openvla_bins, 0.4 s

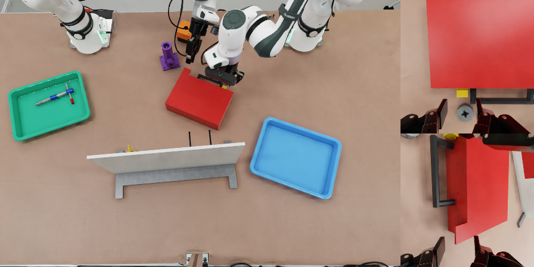R -45 -322 1117, -27 86 44, -28 36 -89, 44. L 108 -225 1090, 1 33 94, -91 -39 14, 44. Camera 1043, -1 -33 -94

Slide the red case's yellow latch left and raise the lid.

130 130 132 127 130 130 127 128 128 128 128 128 128 125
